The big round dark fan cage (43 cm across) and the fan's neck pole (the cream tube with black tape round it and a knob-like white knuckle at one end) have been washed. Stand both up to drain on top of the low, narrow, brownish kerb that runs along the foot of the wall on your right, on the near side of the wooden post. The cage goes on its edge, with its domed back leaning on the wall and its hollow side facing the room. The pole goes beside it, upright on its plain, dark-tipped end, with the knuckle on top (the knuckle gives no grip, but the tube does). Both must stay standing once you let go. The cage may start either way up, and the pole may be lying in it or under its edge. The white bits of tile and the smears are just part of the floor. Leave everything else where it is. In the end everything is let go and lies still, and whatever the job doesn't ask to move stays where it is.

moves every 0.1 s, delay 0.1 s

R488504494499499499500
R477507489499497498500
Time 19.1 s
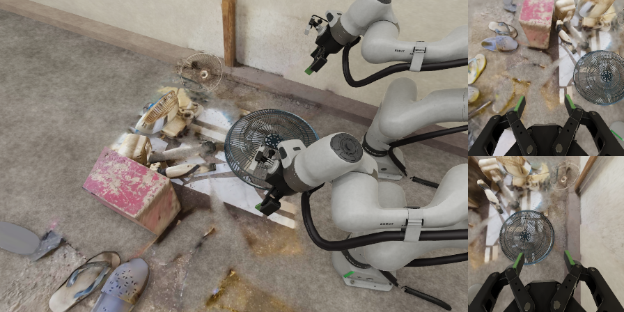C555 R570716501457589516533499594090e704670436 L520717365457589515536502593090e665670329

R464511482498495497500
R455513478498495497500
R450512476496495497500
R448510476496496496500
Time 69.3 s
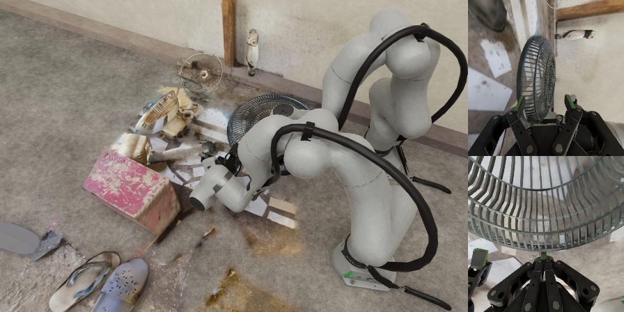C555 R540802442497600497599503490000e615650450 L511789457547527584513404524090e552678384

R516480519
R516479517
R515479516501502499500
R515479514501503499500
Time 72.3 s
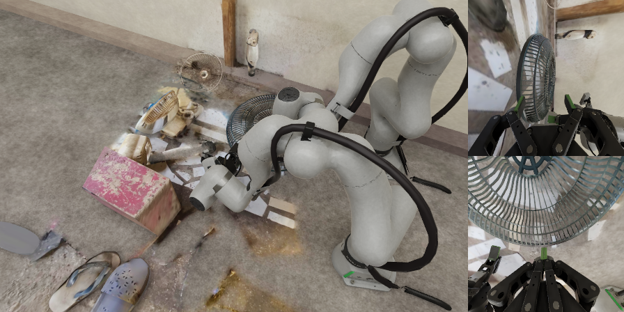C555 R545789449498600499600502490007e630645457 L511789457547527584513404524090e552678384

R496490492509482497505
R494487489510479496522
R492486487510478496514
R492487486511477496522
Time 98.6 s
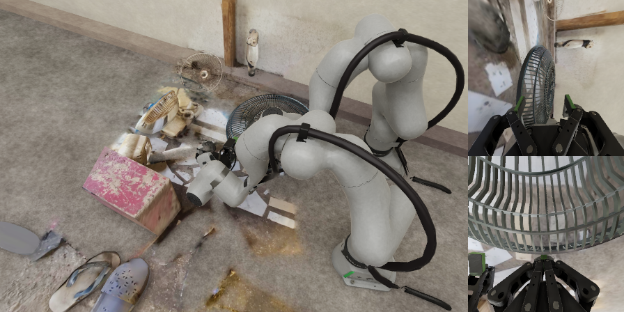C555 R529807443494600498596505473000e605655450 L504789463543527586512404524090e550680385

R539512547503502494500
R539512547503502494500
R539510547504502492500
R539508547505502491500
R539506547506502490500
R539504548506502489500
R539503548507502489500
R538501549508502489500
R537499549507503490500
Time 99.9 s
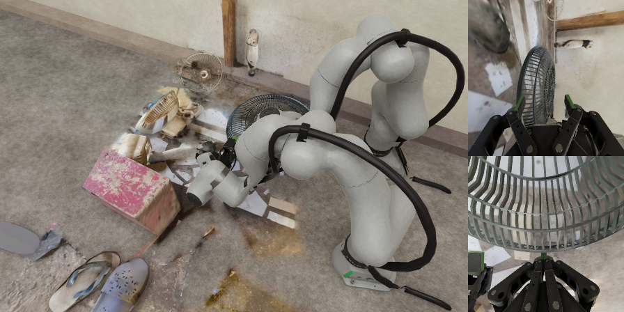C555 R530806443499600500597501474000e606654449 L504789463543527586512404524090e550680385

R534496547506503493500
R500500500500500500500
hold
hold
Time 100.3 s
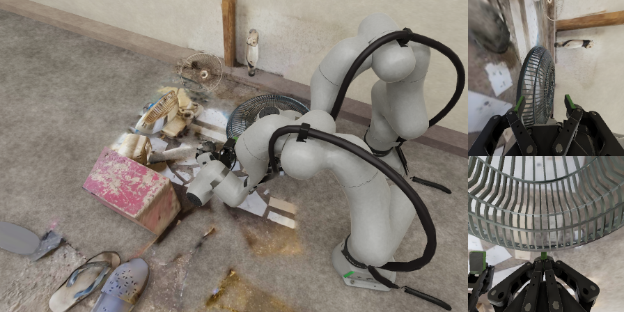C555 R530805443499600500597501474000e607654449 L504789463543527586512404524090e550680385

hold
R502501502
R504502505
R506503507
R509503510
R512504514
R515505518
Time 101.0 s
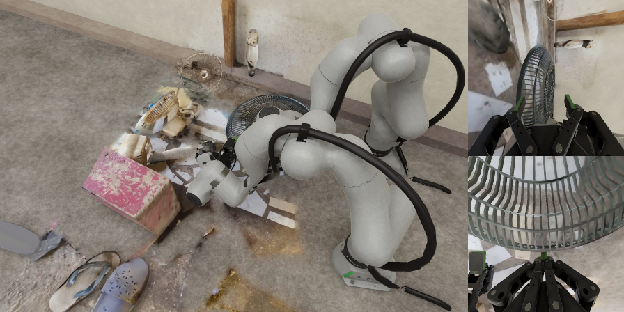C555 R530805443499600500597501474000e607654449 L504789463543527586512404524090e550680385

R519506522
R523507526
R526507529
R530507533
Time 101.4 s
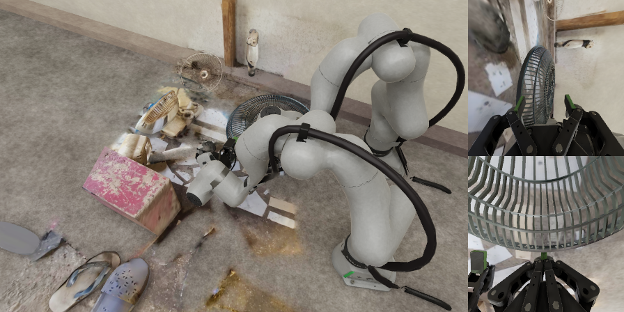C555 R530805443497600499597503475000e607654449 L504789463543527586512404524090e550680385

R532507535501501497500
R534507537501501497500
R534505537502501496500
R534504537502501496500
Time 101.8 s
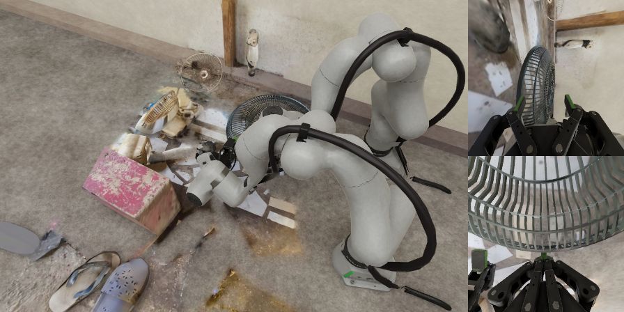C555 R530805443495600499597505475000e607654450 L504789463543527586512404524090e550680385

R534502537502502495500
R534501537502502495500
R534499537502502495500
R534498537502502495500
R533497537502502495500
R533496537502501495500
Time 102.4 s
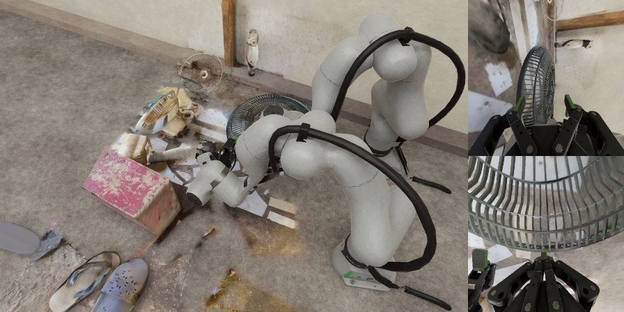C555 R530805443495600498597505475000e608653450 L504789463543527586512404524090e550680385

R533496536502501495500
R532496536502501495500
R532496536502501495500
R531496535502501495500
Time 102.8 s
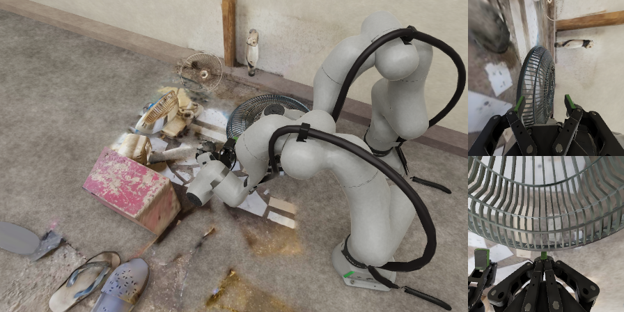C555 R530804443494600498597505475000e609653450 L504789463543527586512404524090e550680385

R531497535502501495500
R530497535502501495500
R530498534502501495500
R530498534502501495500
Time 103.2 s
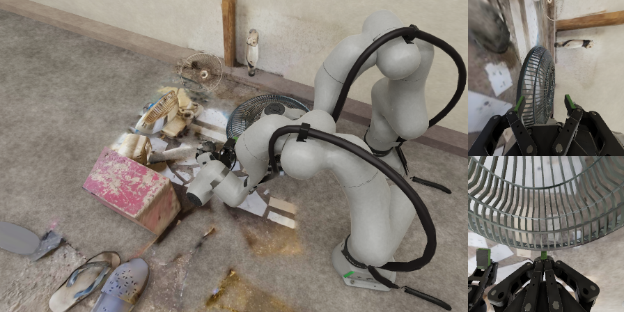C555 R531803444495600498597505474000e610652450 L504789463543527586512404524090e550680385

R530499534502501495500
R530499534502501495500
R529500533502501495500
R529500533502500495500
R529500533502500495500
R529500533502500495500
R528502531503501495500
R526504530503501494500
R525507528504501494500
R523509526504501494500
R521512524505501493500
R520514522505501493500
R518516520506501492500
R516518519506501492500
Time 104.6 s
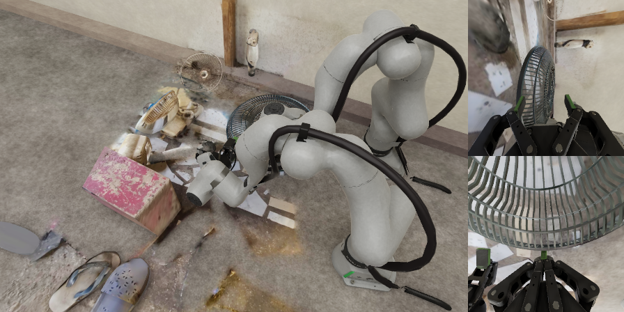C555 R531802444496600498597504475000e610652450 L504789463543527586512404524090e550680385

R515520517506502493500
R513521516506502493500
R511521515506502493500
R510520514507502494500
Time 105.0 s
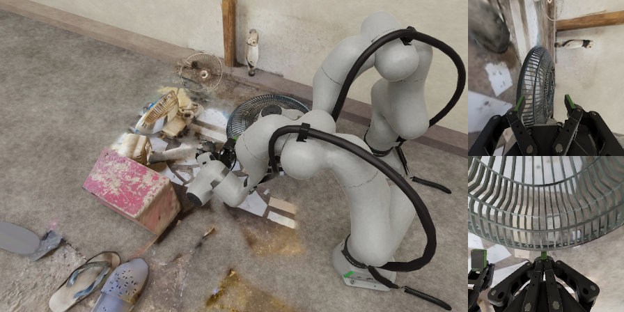C555 R531804443498600499597501475000e608653450 L504789463543527586512404524090e550680385

R510518516506502494500
R510517517506501495500
R510515518505501496500
R511514519505502496500
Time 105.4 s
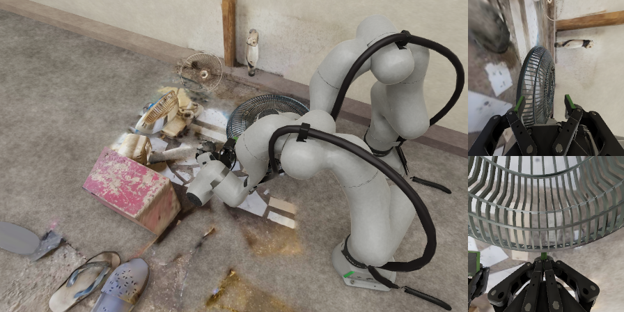C555 R531807442501600501597500475000e606655448 L504789463543527586512404524090e550680385

R511513520505502497500
R511514520505502497500
R512514520505502497500
R512514520505502497500
R512515520505501497500
R512515520504501497500
R512516520504501497500
R512516520504501497500
R512517520504501497500
R512518520504501497500
R512518520504501497500
R512518520504501497500
R512518520504501497500
R512518520504501497500
R512518520504501497500
R512518520504501497500
R512518520504501497500
R512518520504501497500
R513517521505501497500
R514517522505501497500
R515516524505501496500
R516516525506501496500
R517515526506501496500
R518515527506501496500
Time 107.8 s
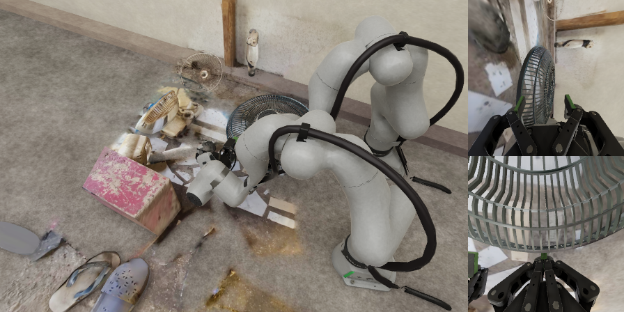C555 R530807442501600501597500475000e605655448 L504789463543527586512404524090e550680385

R519514528506502496500
R520514529506502496500
R521513530507502495500
R522513531507502495500
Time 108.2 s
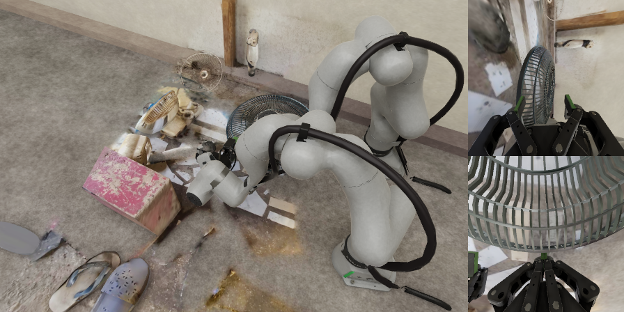C555 R530807442501600502597500476000e605655448 L504789463543527586512404524090e550680385

R523512532507502495500
R524512533507502495500
R525511534507502495500
R526511535506502494500
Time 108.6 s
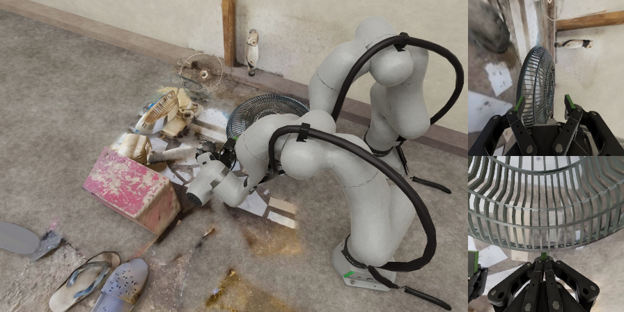C555 R530807442501600503597500476000e605655447 L504789463543527586512404524090e550680385

R527510536506502494500
R528510537507502494500
R529509538507502494500
R531509539507503494500
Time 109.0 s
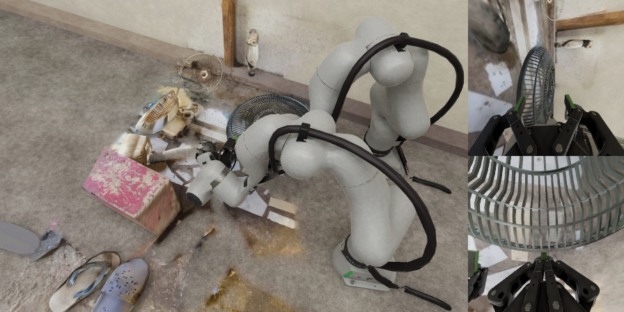C555 R530807442500600504597500476000e605655447 L504789463543527586512404524090e550680385

R530509539506503494500
R530509539506503494500
R530509539506502494500
R530509539506502494500
R530509539506502494500
R530509539506502494500
R530509539506502494500
R530509539506503494500
R530508539506503494500
R530507539506503494500
R530506539506502494500
R530505539506502494500
R530504539506502494500
R530503539506503494500
R530502539506503494500
R530501539506503494500
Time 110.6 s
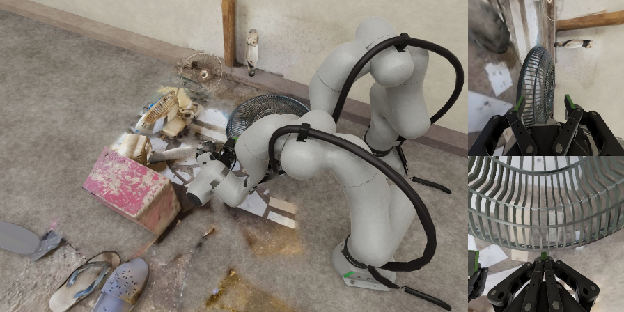C555 R530807442500600504597501476000e605655447 L504789463543527586512404524090e550680385

R530500539506502494500
R530499539506502494500
R529498539506503494500
R529497539505503494500
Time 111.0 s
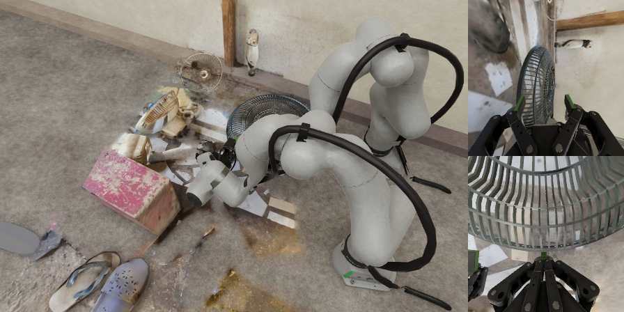C555 R530807442500600505597501476000e605655446 L504789463543527586512404524090e550680385

R529496539505503494500
R529496539505503494500
R529496539505503494500
R528495538505503494500
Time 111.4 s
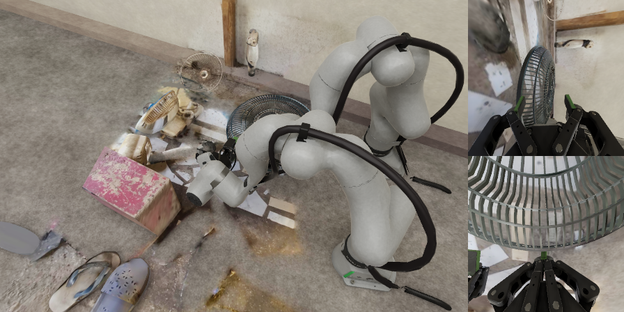C555 R531807442501600505597501476000e606655447 L504789463543527586512404524090e550680385

R528496538505503494500
R528497538505502494500
R528498537505502495500
R528499537505502495500
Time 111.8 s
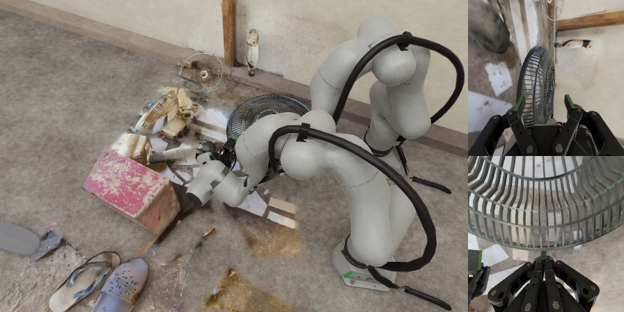C555 R531806442501600505597500476000e607654447 L504789463543527586512404524090e550680385

R528499537505502495500
R528499537505502495500
R528499537505502495500
R528499537505502495500
R524499531505502495500
R520498525504502496500
R513496516503501497500
R506494506501501499500
R505487500502497498514
R504480494503493498506
R508469494505486496518
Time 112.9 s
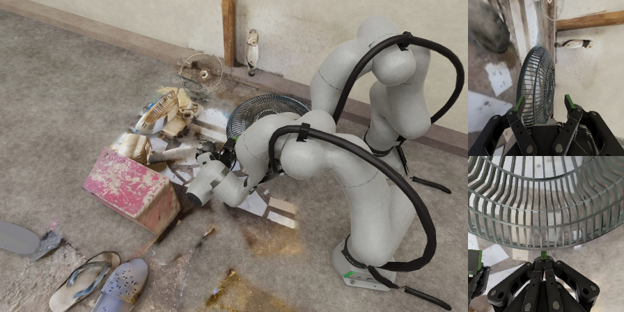C555 R531805442502600505597499476006e607654447 L504789463543527586512404524090e550680385

R513459495508480495506
R516457501509476494524
R517458506510475494513
R515466513510475494524
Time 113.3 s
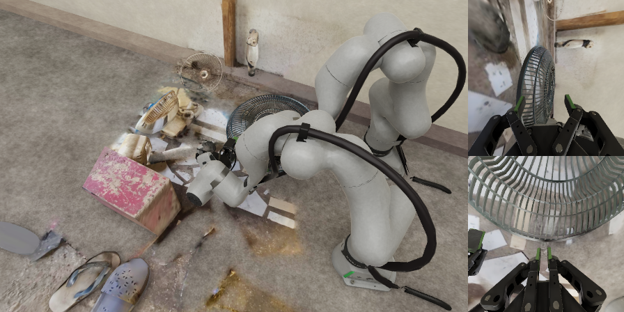C555 R533798439506599512600494495024e612652447 L504789463543527586512404524090e550680385

R512474517511475494513
R509481520511475494524
R507486521511475494514
R506487521511475494523
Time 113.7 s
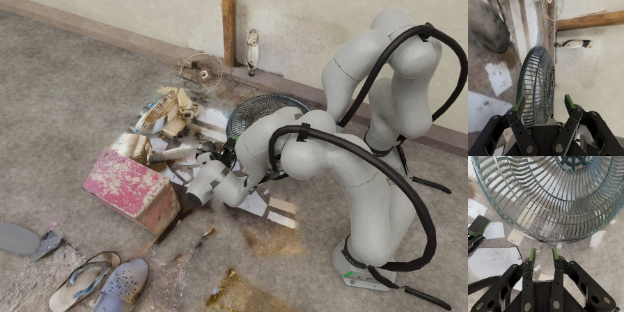C555 R537792441509597521597487518049e616649448 L504789463543527586512404524090e550680385

R505487521512474494512
R504486521512474494524
R504486521512474494513
R503487520511475494520
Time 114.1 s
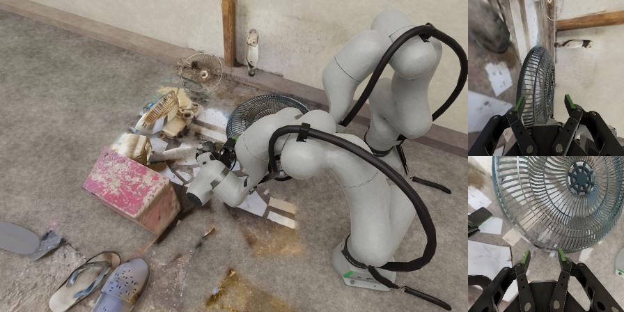C555 R538791446510594533588477541073e617649448 L504789463543527586512404524090e550680385

R502489520511475494509
R500493518511474494511
R498497517512474494500
R497503515512474494500
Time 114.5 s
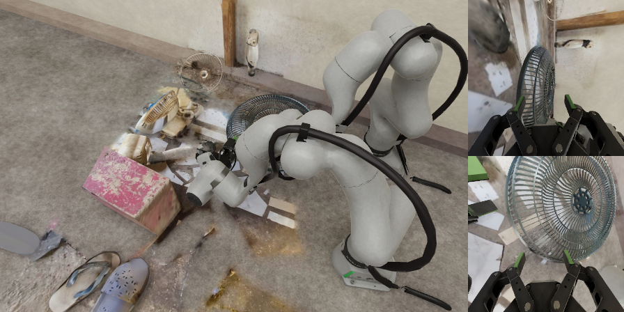C555 R538790450507590542574467559089e616650447 L504789463543527586512404524090e550680385

R496509514512474494500
R498513513510479495500
R498514512507485497500
R498512510505489499500
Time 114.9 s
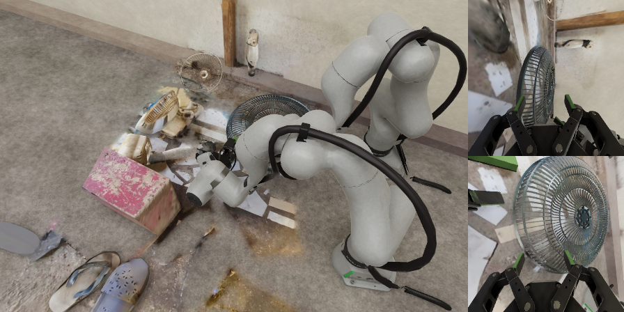C555 R537793452503586551557457570090e614651445 L504789463543527586512404524090e550680385

R497509509504491500500
R498507509503493501500
R498506509502495501500
R498504509502496502500
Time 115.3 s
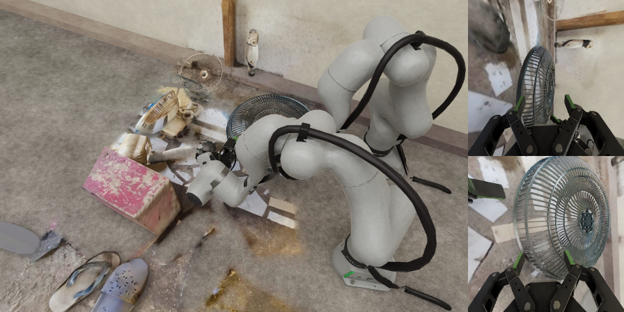C555 R537796453501584554552454572090e611652444 L504789463543527586512404524090e550680385

R498504509502497502500
R498505510502497502500
R498503510502498502500
R498501509502498502500
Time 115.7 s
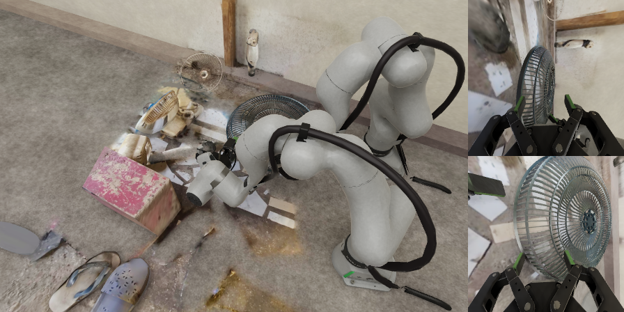C555 R538798454501584554550453573090e610653443 L504789463543527586512404524090e550680385

R497499509502498503500
R497498508501498503500
R497498508501498503500
R497498508501498503500
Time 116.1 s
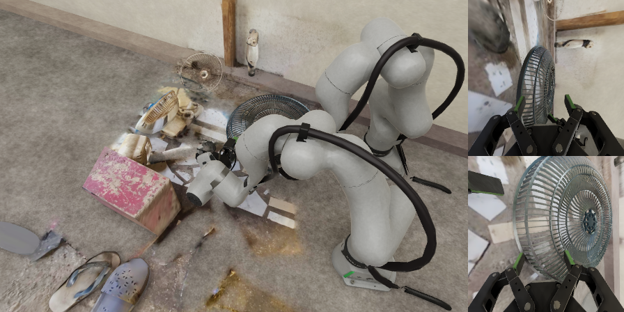C555 R538799454501584554550453573090e610653443 L504789463543527586512404524090e550680385

R497498508502498503500
R498498508502498503500
R498498508502498503500
R498498508502498503500
R498498508502499503500
R498498508501499503500
R498498508501499503500
R498498507501499503500
R498498507502499503500
R499498507502499503500
R498498507502499503500
R499498507502499503500
R499498507502499503500
R499498507502499503500
R499498507502499503500
R499498507502499503500
R499498507
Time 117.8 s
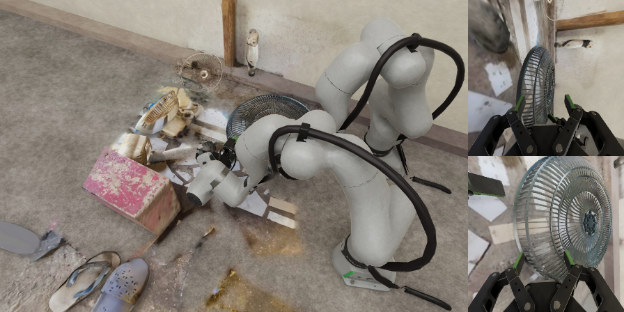C555 R537799455500584554550453573090e610653443 L504789463543527586512404524090e550680385

R501499505
R501499502
hold
hold
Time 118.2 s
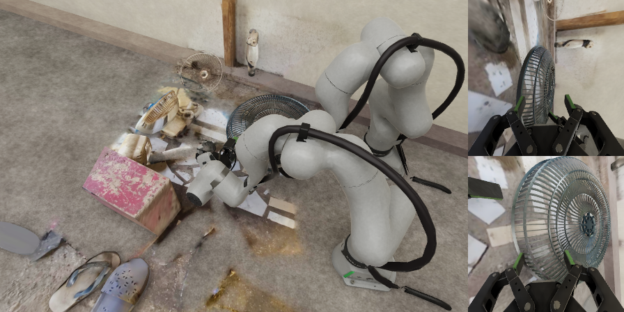C555 R537799456499583555550452572090e610653443 L504789463543527586512404524090e550680385

hold
R501499502
R502499503
R503499504
R502498504
R502498504
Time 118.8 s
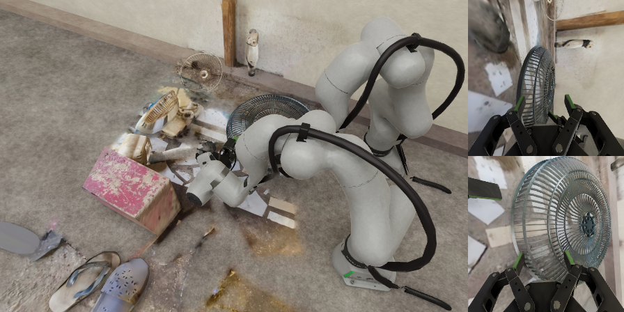C555 R537799456499583556550453572090e610653444 L504789463543527586512404524090e550680385

R502497504
R503497504
R503497504
R504497505
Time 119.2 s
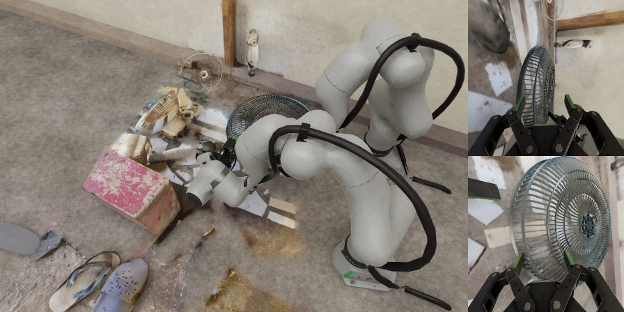C555 R537799457498583555550453573090e610653444 L504789463543527586512404524090e550680385

R505497506500500499500
R506497507
R507497508
R508497510
R509497511
R511498513
R513498516501500498500
R515498518502501497500
R517498520502501497500
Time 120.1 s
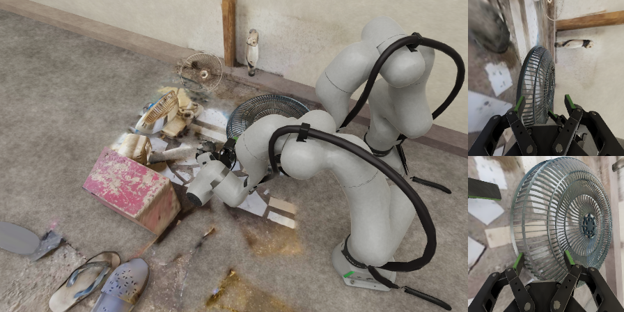C555 R537799457497584555550454573090e610653444 L504789463543527586512404524090e550680385

R519498523502501496500
R521498525503501496500
R523499527503502495500
R524499530504502495500
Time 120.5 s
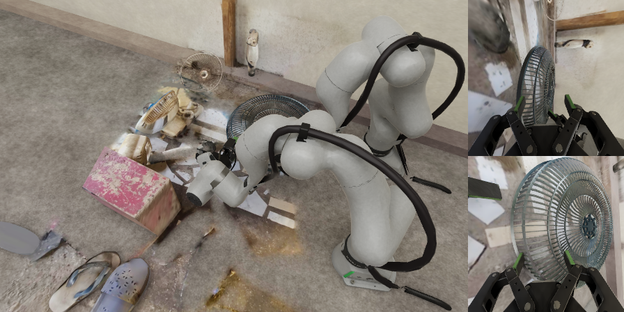C555 R537799457496584555549454574090e610653444 L504789463543527586512404524090e550680385

R524499530504502495500
R526499532504503494500
R528499535504503494500
R528499535505503494500
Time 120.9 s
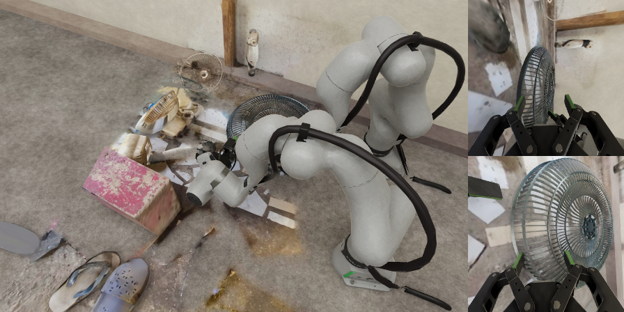C555 R537799457496584554548454575091e610653444 L504789463543527586512404524090e550680385

R529499537505503494500
R531499539505504493500
R531499539505504493500
R531499539506504493500
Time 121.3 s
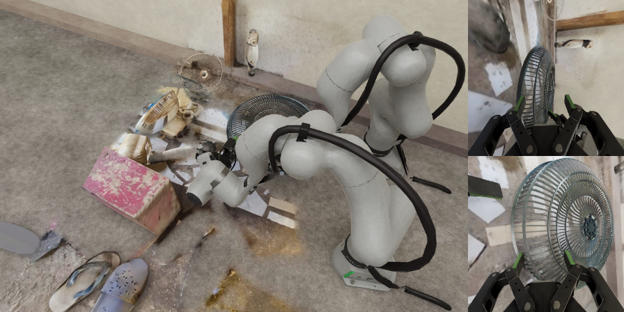C555 R537799457495584554548455575091e611653445 L504789463543527586512404524090e550680385

R531499539506504493500
R530499539506504493500
R530499539506504493500
R530499539506504493500
R530499539506504493500
R530499539506504493500
R530498540506504493500
R530497542506504493500
R531496543506504492500
R531495545507504492500
R531494546507504492500
R531493547507504492500
R531492548507504491500
R531491548507504491500
R531490548507504491500
R531490548507504491500
R531489548507504491500
R531489548507504491500
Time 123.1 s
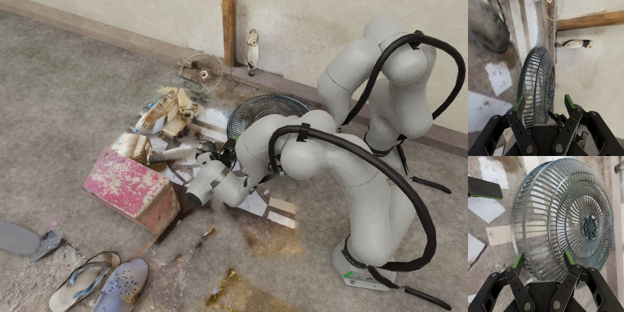C555 R537799457495584553548455575091e611652445 L504789463543527586512404524090e550680385

R531489548507504491500
R531489548507504491500
R531489547508504491500
R531489547508504490500
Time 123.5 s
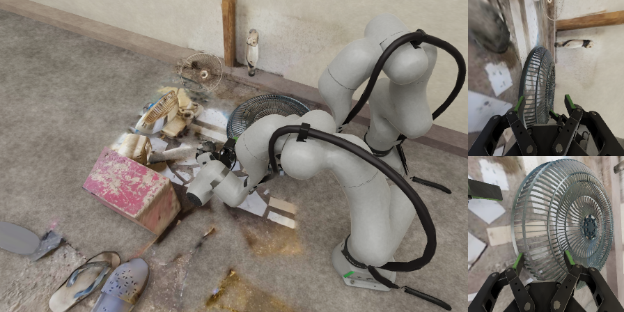C555 R537798457494585553549456575091e612652445 L504789463543527586512404524090e550680385

R531490547508504490500
R531490547508504490500
R531491547508504490500
R532491547508504490500
R532491547508504490500
R532491547508504490500
R532491547508504490500
R532492547508504490500
R532491547507504490500
R532490547507504490500
R532489547507504490500
R532488547507504490500
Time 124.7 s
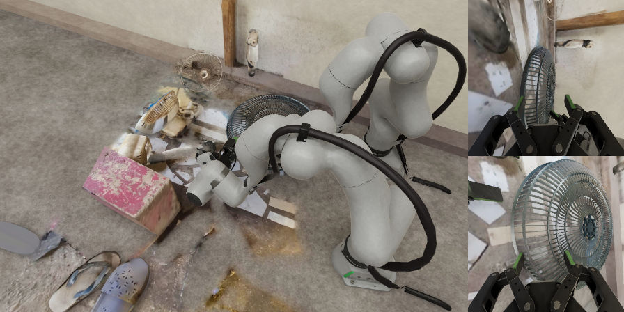C555 R537797457494585553549456575091e613651446 L504789463543527586512404524090e550680385

R532487547506504490500
R532486548506504491500
R532485548506504491500
R533485548505504491500
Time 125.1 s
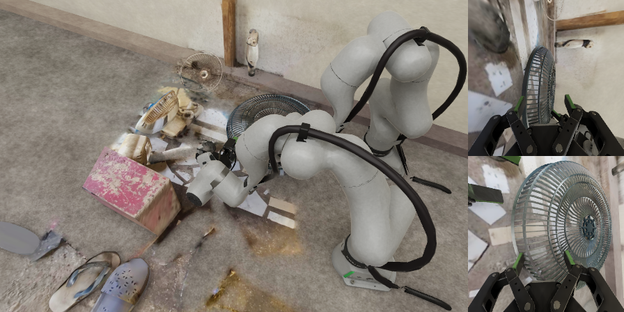C555 R537796458494585553549457576091e614651447 L504789463543527586512404524090e550680385

R533486548505504490500
R533487548505504490500
R533488548505505490500
R533488548505505490500
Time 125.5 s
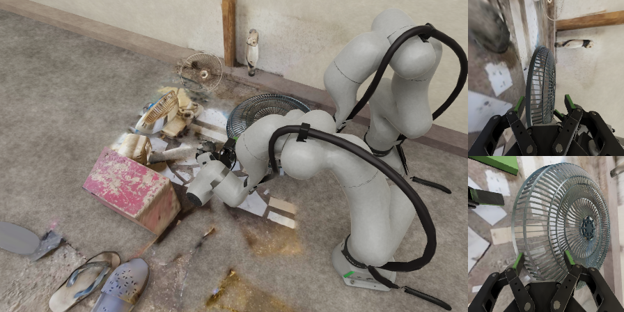C555 R537793458492585552548458577091e617649448 L504789463543527586512404524090e550680385

R533488548505505490500
R534488548504505490500
R534488548504506490500
R534489548504506490500
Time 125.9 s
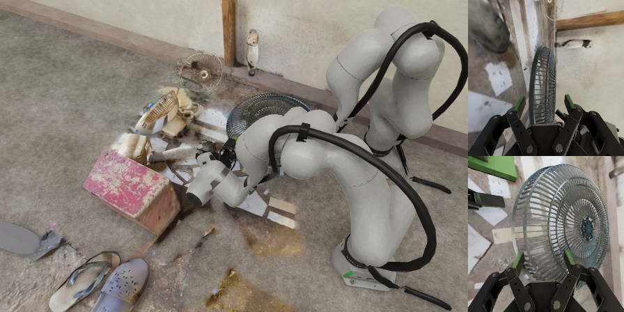C555 R537791458491586551548459578091e619648449 L504789463543527586512404524090e550680385

R534490548504506489500
R535490548504506489500
R535491548504506489500
R535491548504506489500
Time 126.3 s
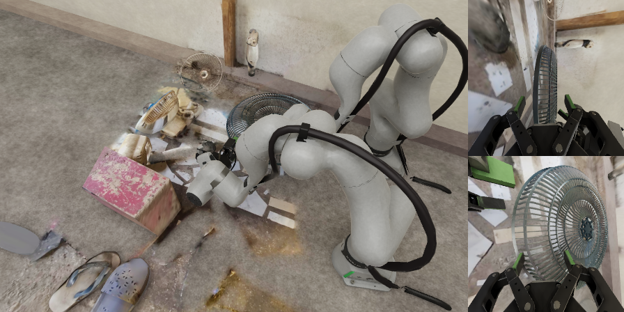C555 R537788459490586550548460578091e621647451 L504789463543527586512404524090e550680385

R535492548504506489500
R535493548504506489500
R535494548504506489500
R535495548504507489500
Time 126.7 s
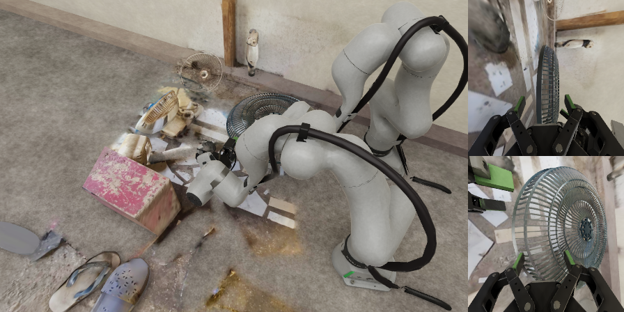C555 R537786459490587549548461579091e624647452 L504789463543527586512404524090e550680385

R535496548504507488500
R535498547504507488500
R535499547505506488500
R535500547505506488500
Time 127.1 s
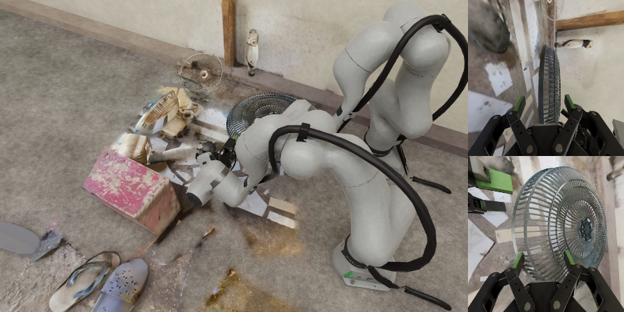C555 R537785460490587548548462579091e625646453 L504789463543527586512404524090e550680385

R535500547505506488500
R535500547505506488500
R535500547505506488500
R535500547505506488500
R535500547505506488500 L502500504
R535500547505506488500 L505500508
R535500547505506488500 L508500515
R535500547505506488500 L511501521
R535500547505506488500 L512501526
R535500547505506488500 L510500527
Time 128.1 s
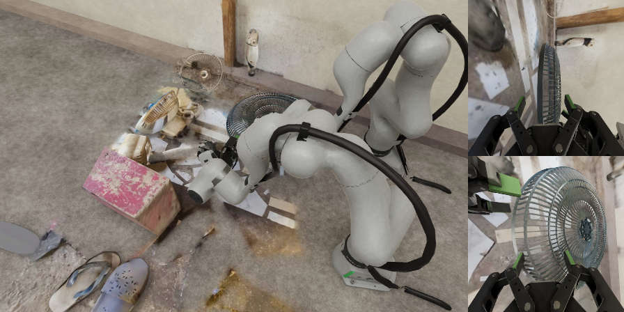C555 R537785460490587548548462579091e625646453 L507789466545527585512404524090e551681386

R535500547505506488500 L505498522
R535500547505506488500 L502496520501496499500
R535500547505506488500 L500495518501496499500
R535500547505506488500 L500494518501496499500
